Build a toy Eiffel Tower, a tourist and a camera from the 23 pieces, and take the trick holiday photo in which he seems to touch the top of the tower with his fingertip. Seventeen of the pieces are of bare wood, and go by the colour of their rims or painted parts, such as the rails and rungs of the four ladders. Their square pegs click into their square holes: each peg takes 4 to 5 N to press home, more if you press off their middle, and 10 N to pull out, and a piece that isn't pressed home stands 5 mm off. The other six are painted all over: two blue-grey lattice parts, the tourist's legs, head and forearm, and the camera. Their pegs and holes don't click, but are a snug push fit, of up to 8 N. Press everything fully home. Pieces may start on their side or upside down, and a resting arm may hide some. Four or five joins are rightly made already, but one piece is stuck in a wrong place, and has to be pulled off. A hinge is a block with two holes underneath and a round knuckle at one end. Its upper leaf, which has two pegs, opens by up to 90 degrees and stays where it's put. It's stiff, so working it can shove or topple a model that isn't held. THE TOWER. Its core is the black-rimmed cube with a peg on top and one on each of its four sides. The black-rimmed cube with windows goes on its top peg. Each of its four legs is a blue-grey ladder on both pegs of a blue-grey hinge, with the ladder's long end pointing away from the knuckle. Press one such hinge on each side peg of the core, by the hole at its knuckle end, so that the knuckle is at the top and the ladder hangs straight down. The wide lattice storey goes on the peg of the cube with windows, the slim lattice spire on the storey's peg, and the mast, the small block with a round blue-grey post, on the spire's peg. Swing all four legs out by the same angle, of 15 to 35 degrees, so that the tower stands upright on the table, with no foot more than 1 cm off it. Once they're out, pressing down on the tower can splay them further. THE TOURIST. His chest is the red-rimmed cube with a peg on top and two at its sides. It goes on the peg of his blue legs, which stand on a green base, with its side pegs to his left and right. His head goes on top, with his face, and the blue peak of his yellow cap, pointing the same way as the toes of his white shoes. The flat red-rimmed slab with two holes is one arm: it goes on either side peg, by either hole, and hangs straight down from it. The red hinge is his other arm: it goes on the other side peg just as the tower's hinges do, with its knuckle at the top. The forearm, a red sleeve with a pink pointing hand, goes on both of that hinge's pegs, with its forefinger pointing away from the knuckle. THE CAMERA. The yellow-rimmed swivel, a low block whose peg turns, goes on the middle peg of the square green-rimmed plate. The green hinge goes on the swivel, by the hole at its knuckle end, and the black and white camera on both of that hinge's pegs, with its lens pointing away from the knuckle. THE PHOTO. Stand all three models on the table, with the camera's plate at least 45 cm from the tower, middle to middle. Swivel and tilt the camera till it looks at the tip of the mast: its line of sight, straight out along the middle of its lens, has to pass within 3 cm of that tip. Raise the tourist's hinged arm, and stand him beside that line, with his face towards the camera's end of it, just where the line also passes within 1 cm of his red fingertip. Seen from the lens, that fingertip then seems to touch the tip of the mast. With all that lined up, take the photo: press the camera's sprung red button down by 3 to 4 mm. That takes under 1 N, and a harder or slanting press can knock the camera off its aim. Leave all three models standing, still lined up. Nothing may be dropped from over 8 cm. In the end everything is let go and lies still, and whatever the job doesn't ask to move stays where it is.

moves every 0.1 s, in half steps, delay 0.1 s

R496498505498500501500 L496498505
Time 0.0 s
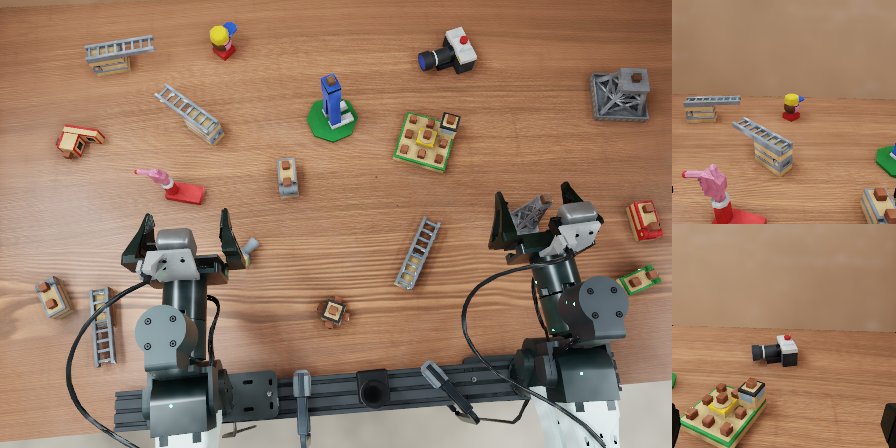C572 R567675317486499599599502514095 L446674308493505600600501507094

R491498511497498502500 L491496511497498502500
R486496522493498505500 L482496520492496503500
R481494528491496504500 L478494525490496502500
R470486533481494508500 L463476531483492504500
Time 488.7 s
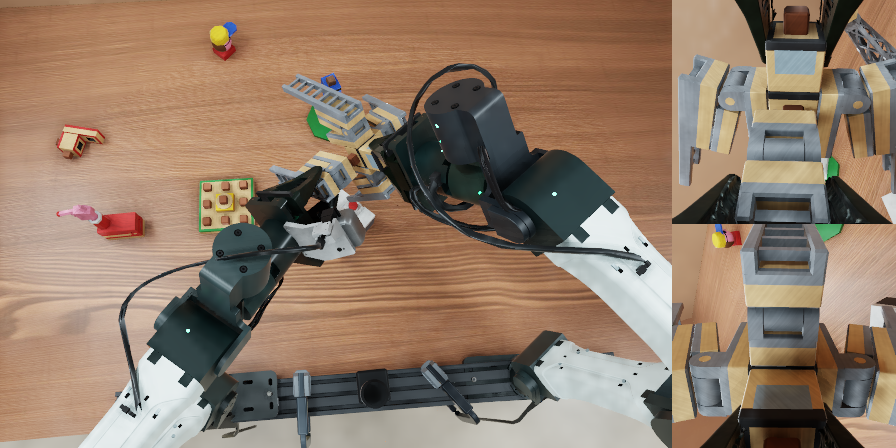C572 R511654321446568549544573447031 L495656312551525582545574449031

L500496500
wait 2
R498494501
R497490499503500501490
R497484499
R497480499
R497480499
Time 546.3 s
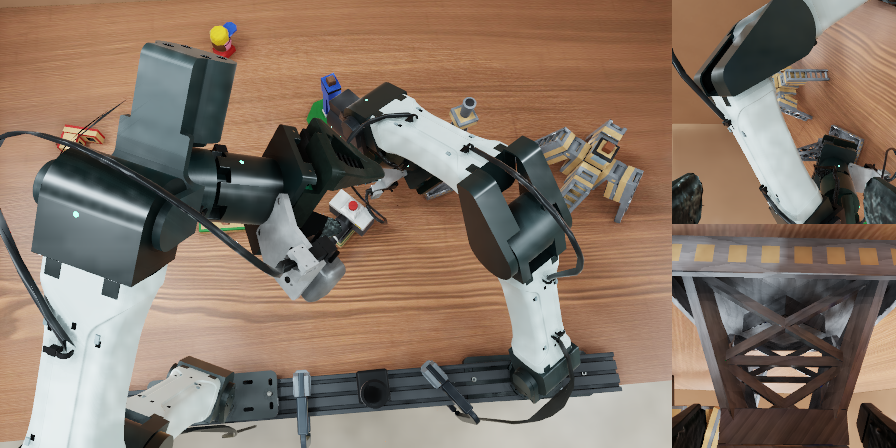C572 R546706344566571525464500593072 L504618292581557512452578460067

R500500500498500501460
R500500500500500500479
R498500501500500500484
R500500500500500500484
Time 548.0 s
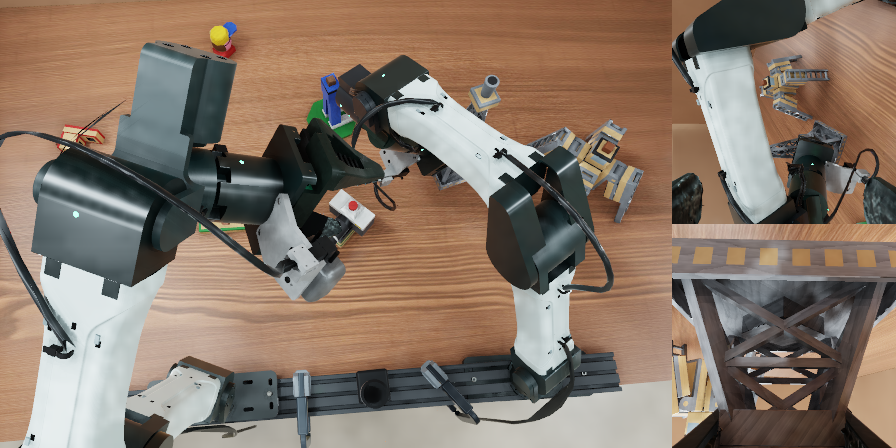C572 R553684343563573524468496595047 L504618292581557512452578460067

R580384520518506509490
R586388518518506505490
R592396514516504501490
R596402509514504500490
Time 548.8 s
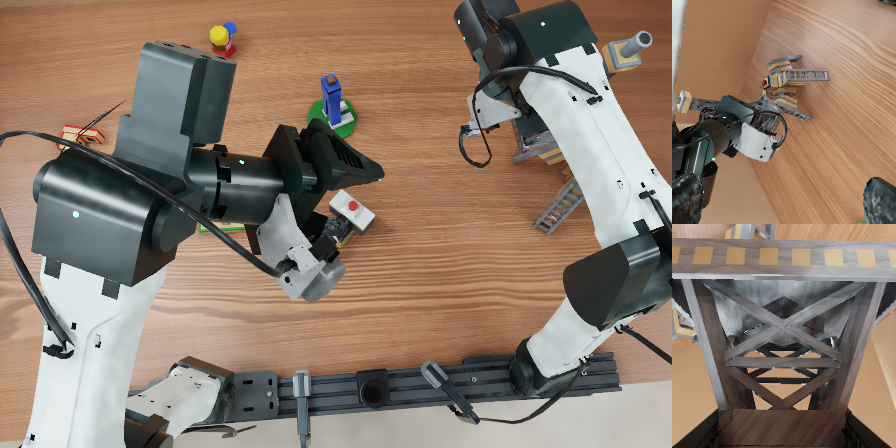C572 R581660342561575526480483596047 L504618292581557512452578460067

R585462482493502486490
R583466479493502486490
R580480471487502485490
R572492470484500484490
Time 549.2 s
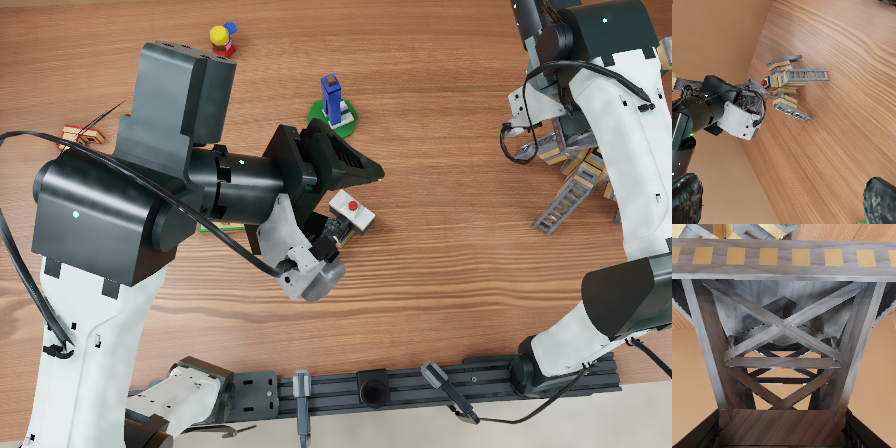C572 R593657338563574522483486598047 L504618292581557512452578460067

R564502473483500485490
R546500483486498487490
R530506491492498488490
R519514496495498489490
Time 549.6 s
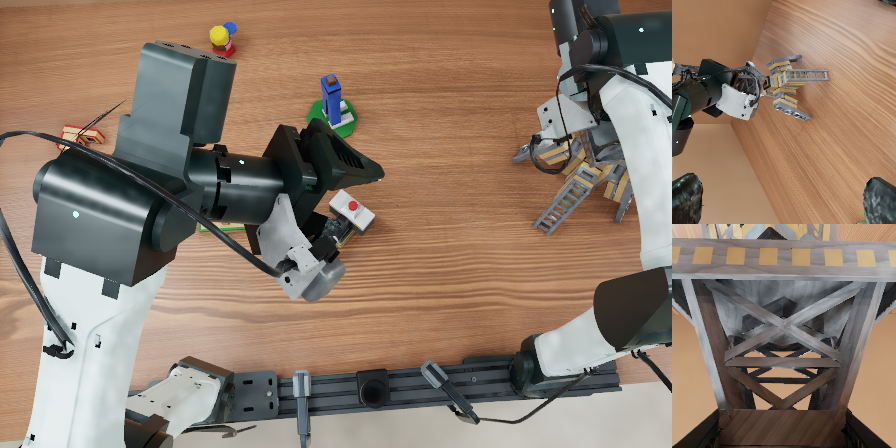C572 R600659335565574517483493598047 L504618292581557512452578460067

R517518496495498489490
R516516499496500491490
R516510499496500491490
R514504500498500490490
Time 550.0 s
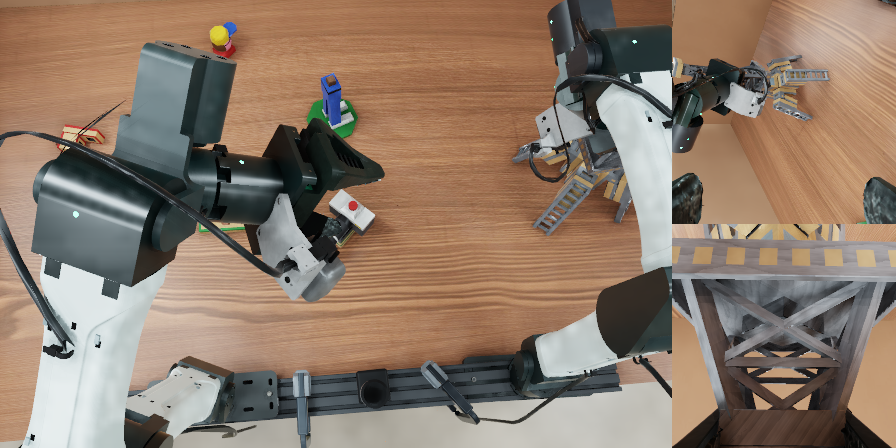C572 R600663334565574516483494598047 L504618292581557512452578460067

R514504500499500491490
R513504501499500491490
R513504501499500491490
R513502501499500491490
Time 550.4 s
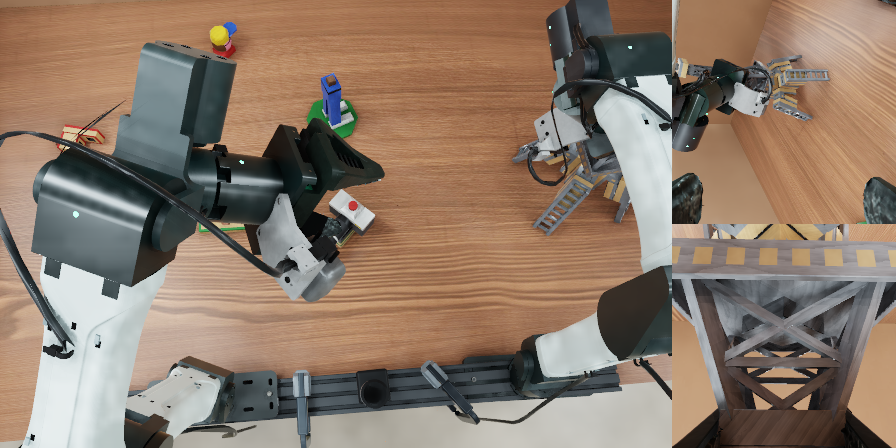C572 R601665334565574516483494598047 L504618292581557512452578460067

R513496501499500491490
R512492499499500491490
R511490502499500491490
R511490502499500491490
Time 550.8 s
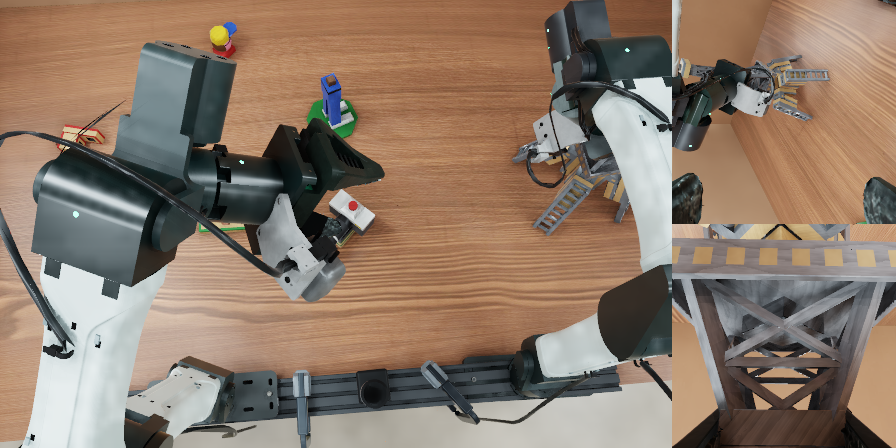C572 R601666334565574516483494598047 L504618292581557512452578460067

R511490502499500491490
R511490502499500491490
R511490502499500491490
R510492500500500493490
R508494502
R506496501
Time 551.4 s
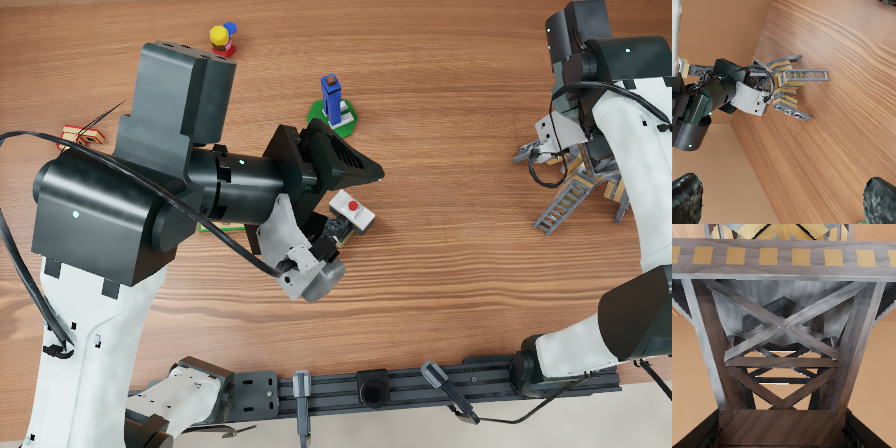C572 R602665334567572515483495598047 L504618292581557512452578460067

R504498502
hold
hold
R502502503
R502506503499502498490
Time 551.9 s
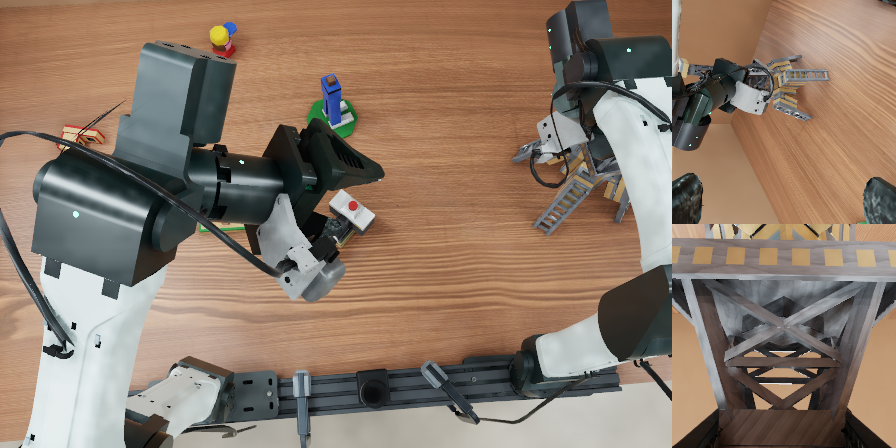C572 R602665334568572516483495598047 L504618292581557512452578460067

R502510503498502497490
R503512505497502495490
R502514503495502496490
R501514504
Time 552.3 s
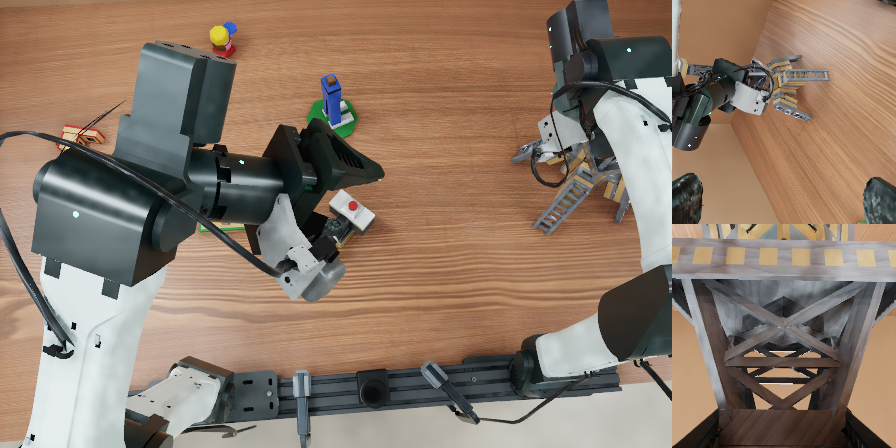C572 R603664334569571516483495598047 L504618292581557512452578460067

R501516504
R501516504
R499516506
R499516506
R499516506
R499516506
R499516506
R499514503
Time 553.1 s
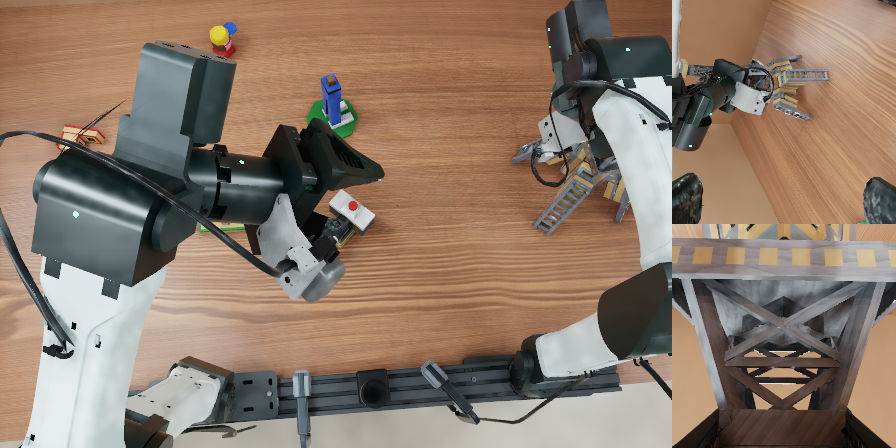C572 R603665335569571515483497598047 L504618292581557512452578460067

R498508501
hold
hold
R497506499
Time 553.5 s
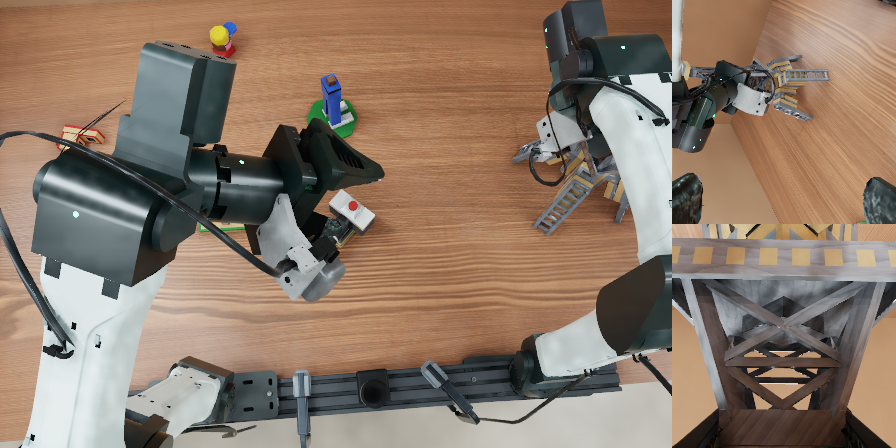C572 R603666335569571514483497599047 L504618292581557512452578460067

R496508501497498499490
R496508501
R497508499
R498506501
R500504500
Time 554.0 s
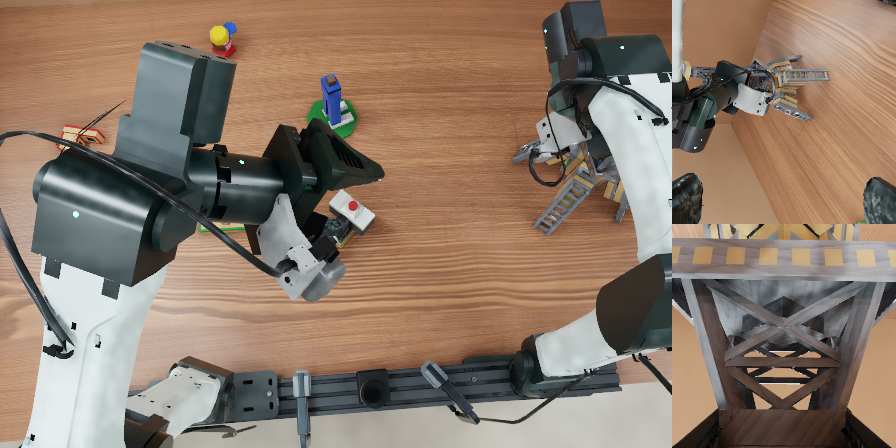C572 R603667335569571513483498599047 L504618292581557512452578460067

R498504501
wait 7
R498504501
R499508503497500499490
R498510504
R498510504497500499490
R498510504497500499490
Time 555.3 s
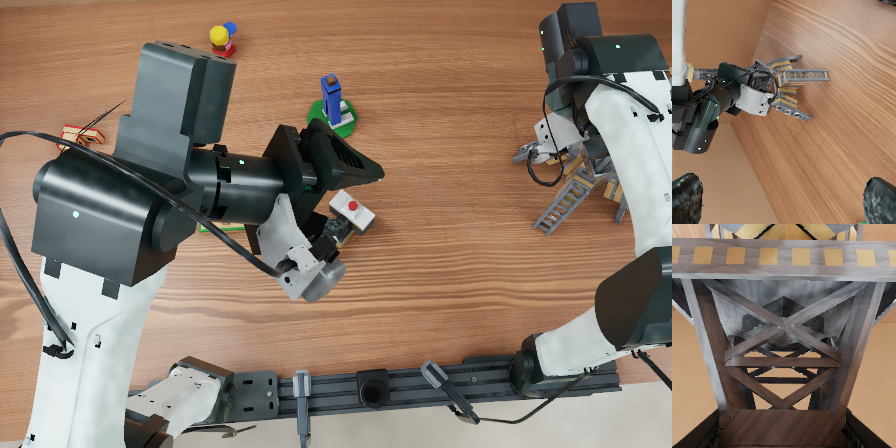C572 R603668335570571512483500599047 L504618292581557512452578460067

R498510504497500499490
R497506502
R498502501
hold
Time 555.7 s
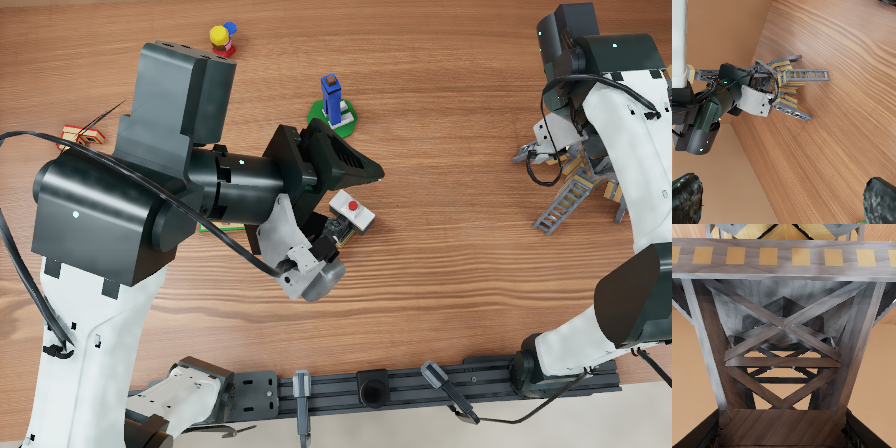C572 R603668335570570511483501599047 L504618292581557512452578460067

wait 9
R497518499499500506490
R495534496494500509490
R490548492490500514490
R483562493488498518490
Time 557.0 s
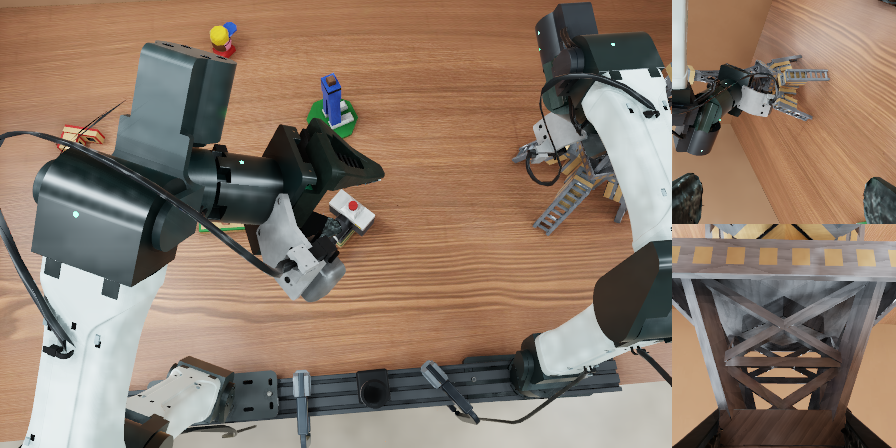C572 R603669335571570511483501599047 L504618292581557512452578460067

R477568492486498522490
R472570488482498527490
R474558487485498525490
R474558487485498525490
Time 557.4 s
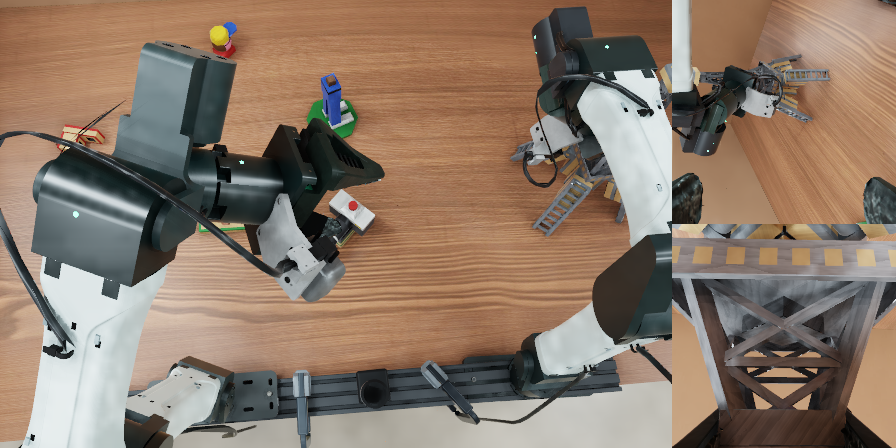C572 R603671336570570511483502599047 L504618292581557512452578460067

R483536490490498517490
R494514492496498508490
R498504494499498503490
R504494495503498501490
R504496495
R503496493
R501496494
R501496494
R501496494
R503496493
R501496494
R501496494
R501496494
R501496494
R501496494
R501496494
R501496494
R501496494
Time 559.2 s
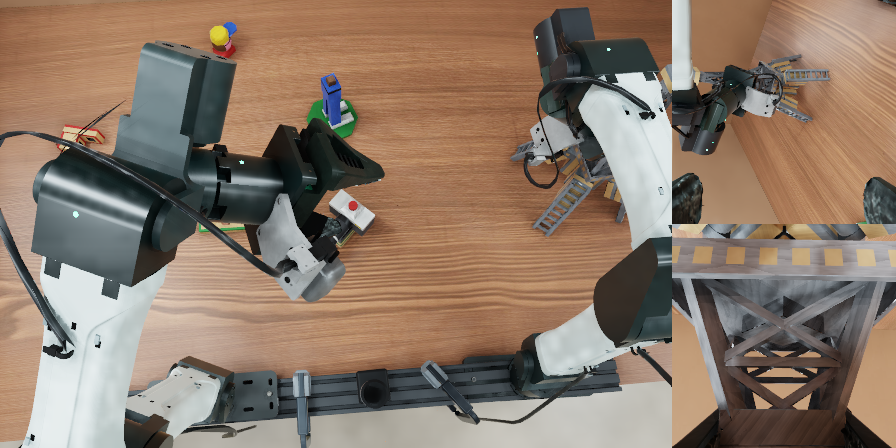C572 R603671336570571512483501598047 L504618292581557512452578460067

R502496496
R501496497
R501496497
R502496499
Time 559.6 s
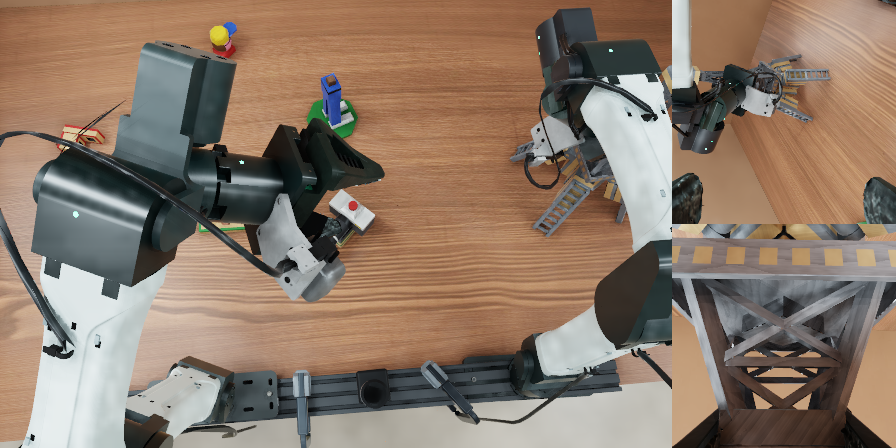C572 R603671335569571512483501598047 L504618292581557512452578460067

R502498499
R500500500
R500500500500500500536
R500500500500500500536
R500500500500500500523
hold
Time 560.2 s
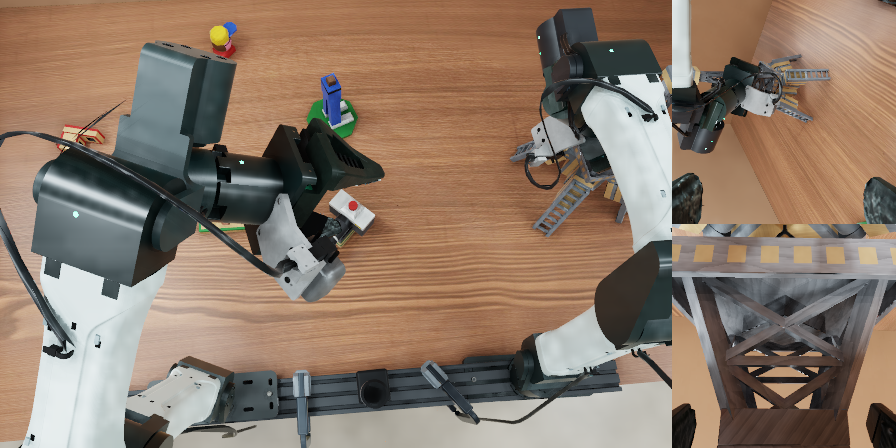C572 R603671335569571512483501598082 L504618292581557512452578460067

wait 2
R484488499503500501500 L500506500496498501500
R469474497506498501500 L501512502491494501500
R460462498510500500500 L501524504483488504500
R449450506516500501500 L498534508476482507500
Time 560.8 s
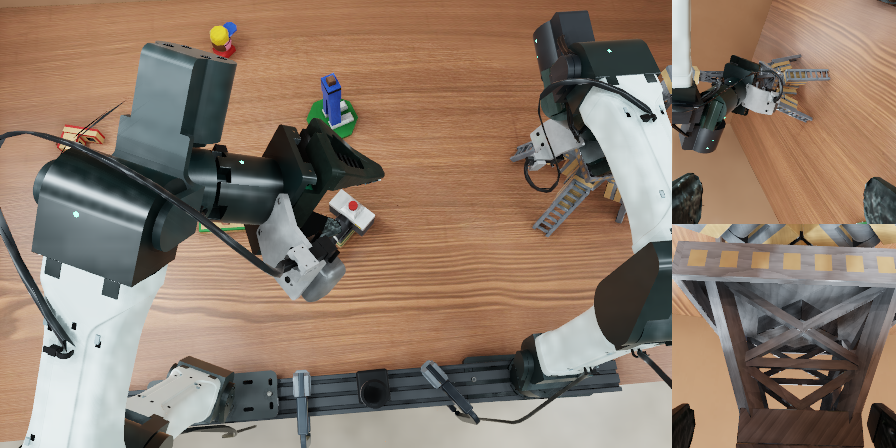C572 R600670333569572510482504598082 L504619292581557512452577458067

R452452509518502502500 L497548514470476509500
R456460511516504501500 L498554518465470512500
R469470512513504501500 L498562518460466513500
R476478514513504501500 L496562519460464513500
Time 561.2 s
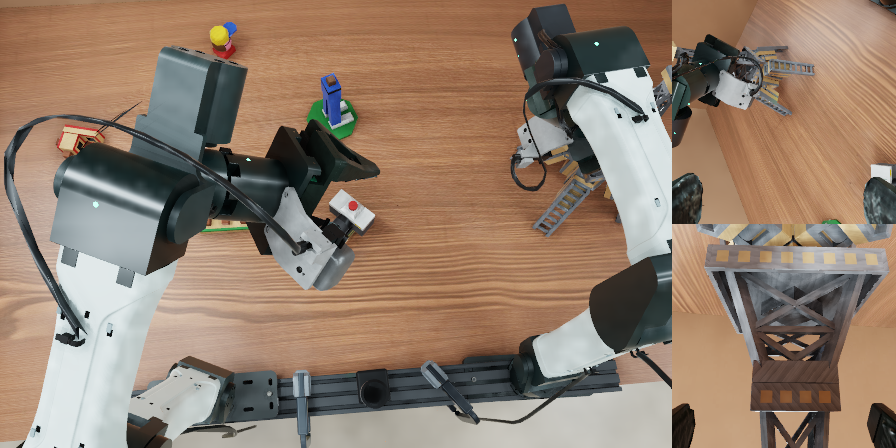C572 R594663333568572514481499598082 L504625294577562513455568442067

R487488514510504500500 L496566519459460514506
R494490512508502502500 L496564519460460513506
R494492512507502500500 L495566518461458515505
R494492509 L495566518461456515500
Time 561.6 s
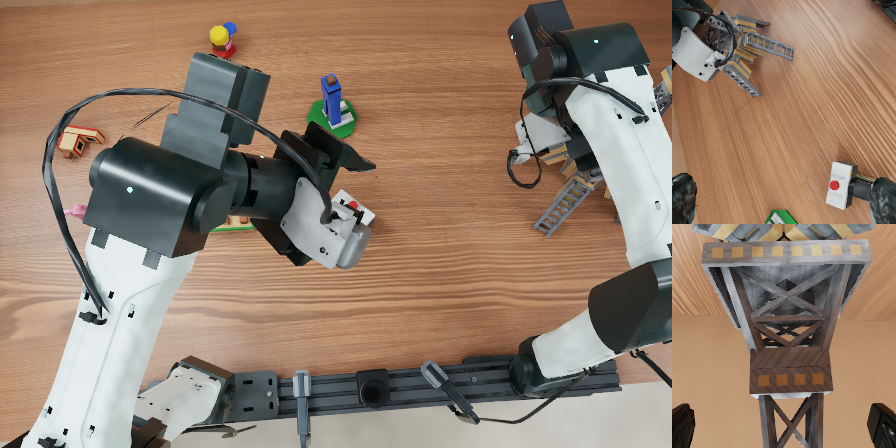C572 R594663333568572515483496598082 L504636298570570514465551421074

R494492509 L495566518461456515500
R494492509 L494566519464454515500
R494492509 L493568522464454515505
R494492509 L493570522464454515505
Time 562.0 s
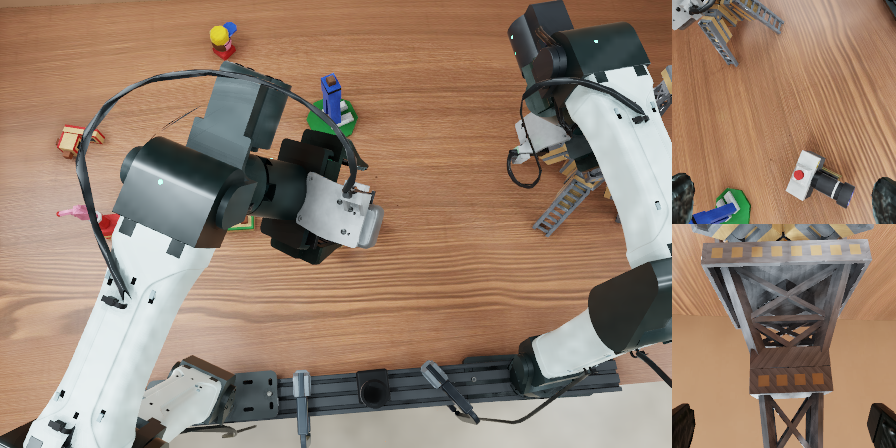C572 R594662333568572515483496598082 L503643300564575515477537410077

R494492509 L494572523465452517500
R494496509 L496574522465452517500
R497500507 L494576523467450516500
R498502504 L493576525468450517500
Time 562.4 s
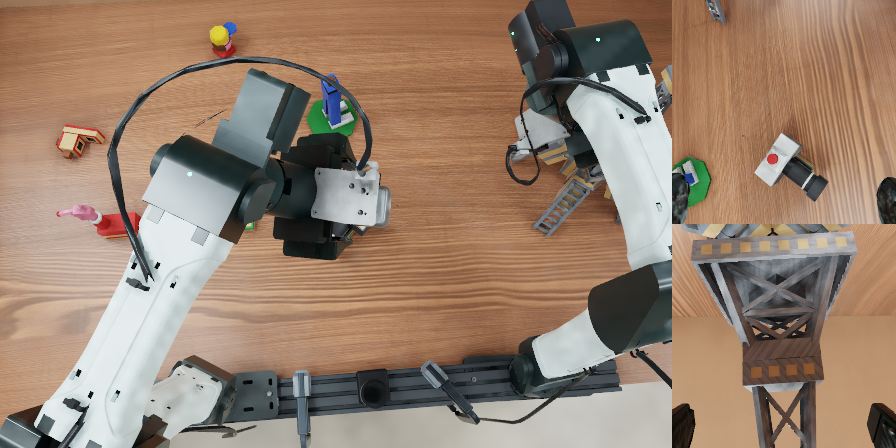C572 R593661333568571517484493598082 L503653303556581516495522403079

R498504504 L493576522470450516506
R498504504 L494576523471448518506
R498504504 L492576523474448518505
R498504504 L492578523475446517500
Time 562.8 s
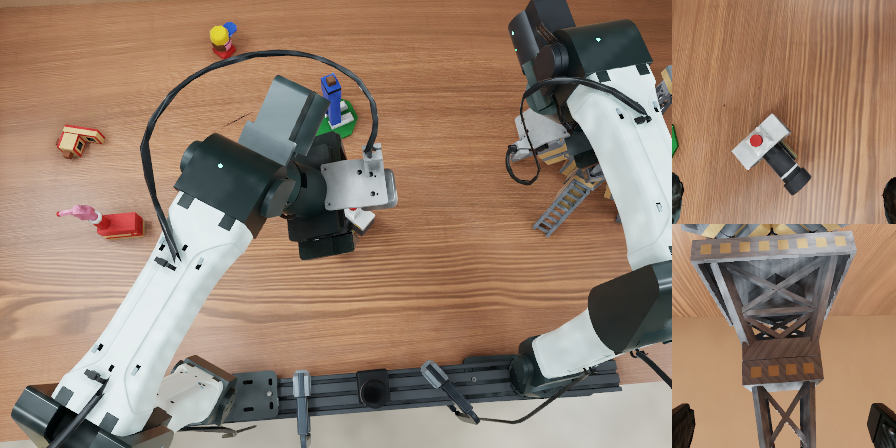C572 R593661333568571517484492598082 L503662307547587517517510402086

R498504504 L490578521476446519500
R498504504 L490578521476446519500
R499502503 L489578522481444518500
L489578522481444518500
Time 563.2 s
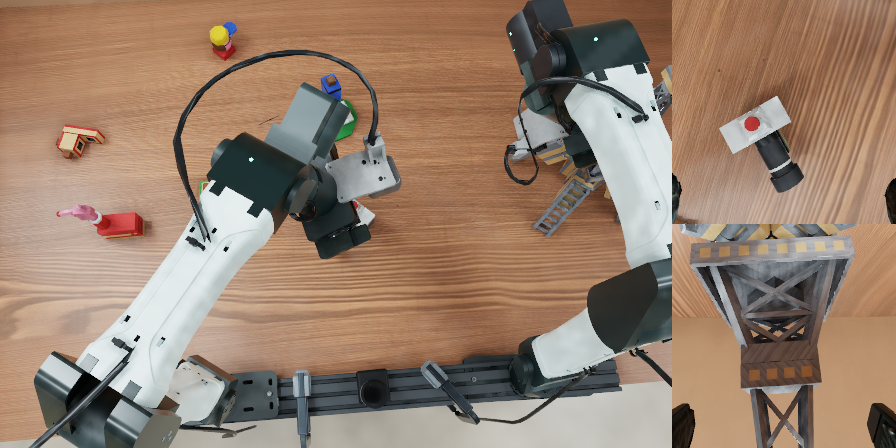C572 R593662334568571516484493598082 L503672310538591518539502408087

L488578521484444519506
L488578521485444517506
L486574519488446518505
L485568517490450517500
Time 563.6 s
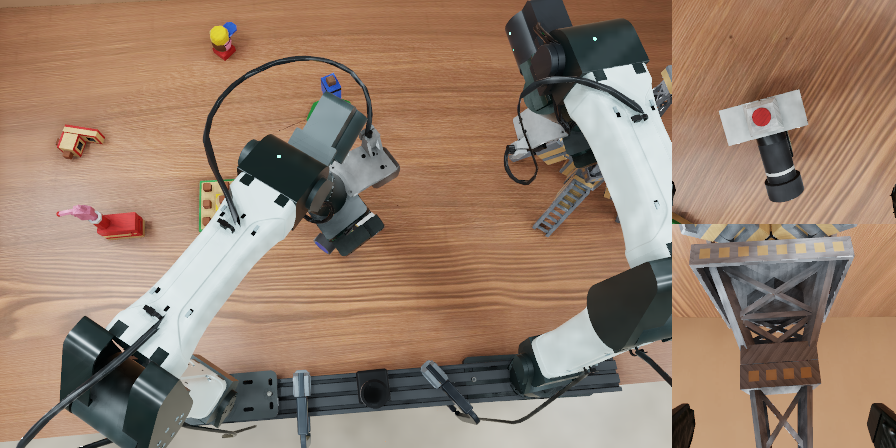C572 R593662334568571516484493598082 L502682313527594519560498420093

L487554514493460515500
L490548510495470513500
L493542507497478509500
L493542505497484509500
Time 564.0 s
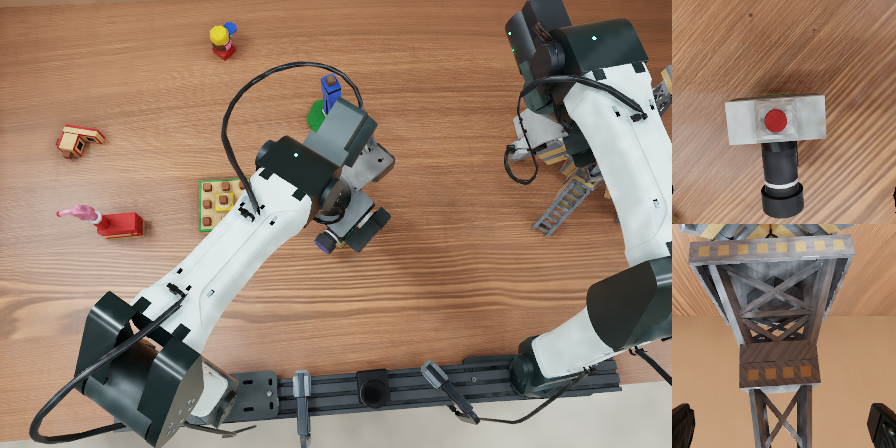C572 R593661334568571516484493598082 L502688315522596520572498431094

L492540503497486509500
L494536502497490509500
L494534502498492508500
L496534501498494508500
